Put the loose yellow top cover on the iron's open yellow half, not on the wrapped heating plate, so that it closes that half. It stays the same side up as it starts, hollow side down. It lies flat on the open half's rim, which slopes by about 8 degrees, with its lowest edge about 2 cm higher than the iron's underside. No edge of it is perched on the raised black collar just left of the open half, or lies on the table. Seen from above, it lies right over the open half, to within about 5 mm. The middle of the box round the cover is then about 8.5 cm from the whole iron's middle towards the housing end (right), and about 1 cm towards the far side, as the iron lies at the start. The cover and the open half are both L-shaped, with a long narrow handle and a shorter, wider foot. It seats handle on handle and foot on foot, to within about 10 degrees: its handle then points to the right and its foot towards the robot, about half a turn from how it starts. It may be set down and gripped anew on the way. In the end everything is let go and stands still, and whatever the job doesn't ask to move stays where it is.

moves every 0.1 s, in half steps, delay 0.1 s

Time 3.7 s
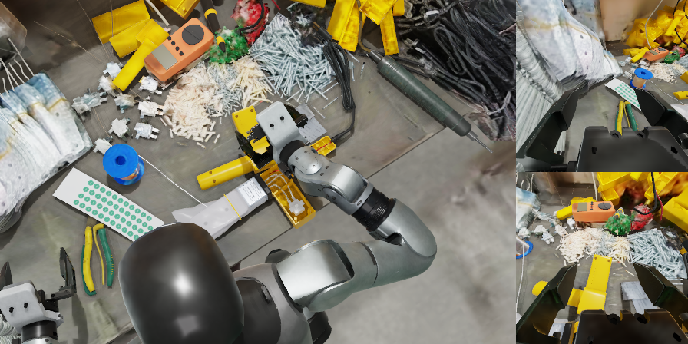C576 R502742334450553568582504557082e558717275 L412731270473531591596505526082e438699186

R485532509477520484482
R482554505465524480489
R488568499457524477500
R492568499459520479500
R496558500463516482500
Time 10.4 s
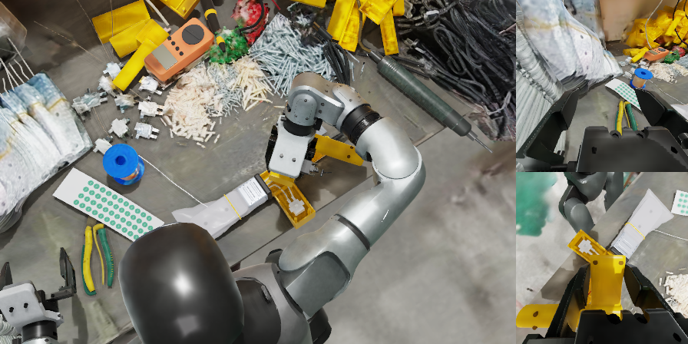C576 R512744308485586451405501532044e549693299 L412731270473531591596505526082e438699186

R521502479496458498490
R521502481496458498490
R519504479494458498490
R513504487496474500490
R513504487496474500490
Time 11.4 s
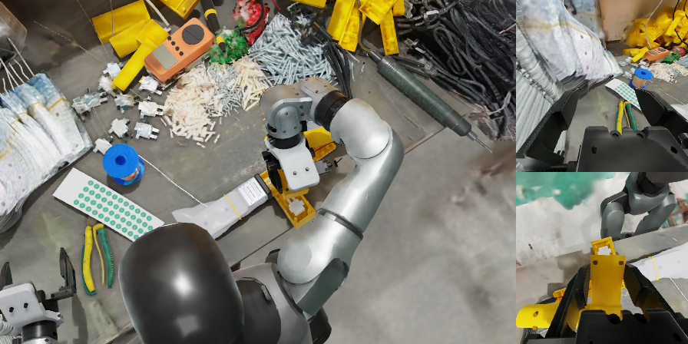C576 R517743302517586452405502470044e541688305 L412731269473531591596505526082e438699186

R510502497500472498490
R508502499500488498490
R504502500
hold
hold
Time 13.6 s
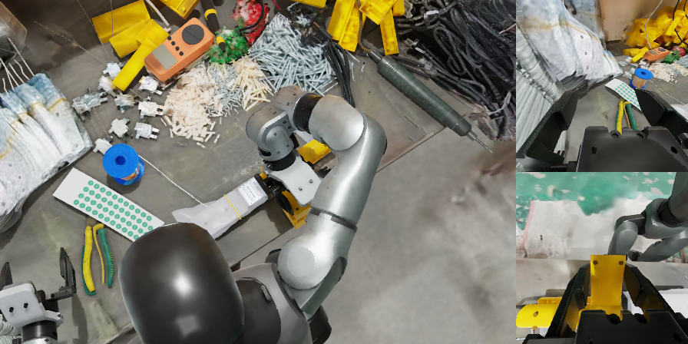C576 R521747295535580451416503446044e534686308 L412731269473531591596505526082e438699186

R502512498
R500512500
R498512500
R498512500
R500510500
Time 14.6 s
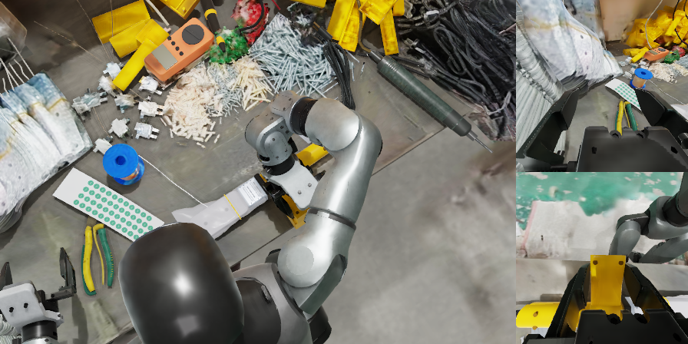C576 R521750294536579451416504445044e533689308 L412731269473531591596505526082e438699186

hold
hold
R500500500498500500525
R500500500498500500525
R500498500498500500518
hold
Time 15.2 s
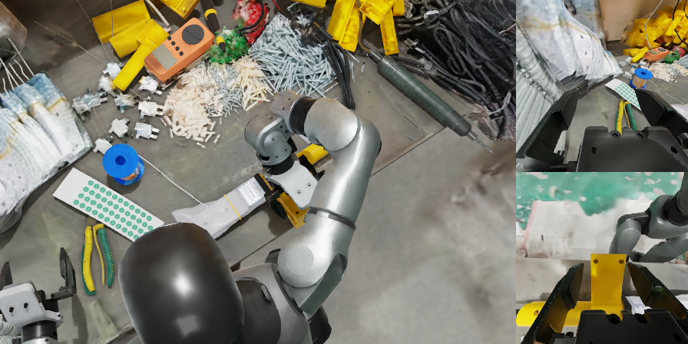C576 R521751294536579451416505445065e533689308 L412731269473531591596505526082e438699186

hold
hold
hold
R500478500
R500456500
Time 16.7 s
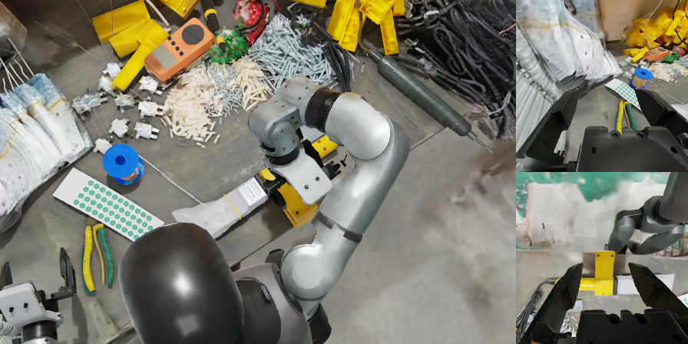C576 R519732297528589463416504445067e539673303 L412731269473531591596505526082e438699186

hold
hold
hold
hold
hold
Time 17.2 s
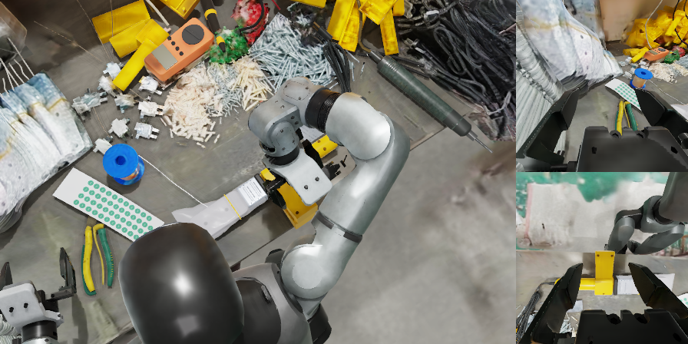C576 R519732297528589463416504446067e539673303 L412731269473531591596505526082e438699186

hold
hold
hold
hold
hold
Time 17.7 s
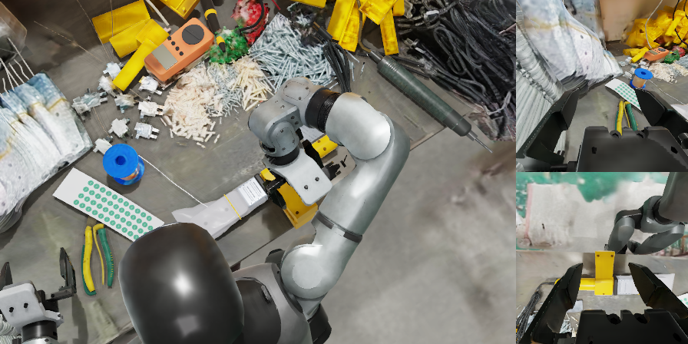C576 R519732297528589463416504446067e539673303 L412731269473531591596505526082e438699186

hold
hold
hold
hold
hold
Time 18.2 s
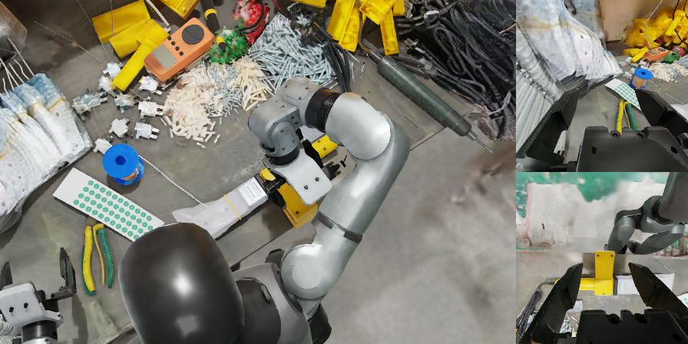C576 R519732297528589463416504446067e539673303 L412731269473531591596505526082e438699186

done
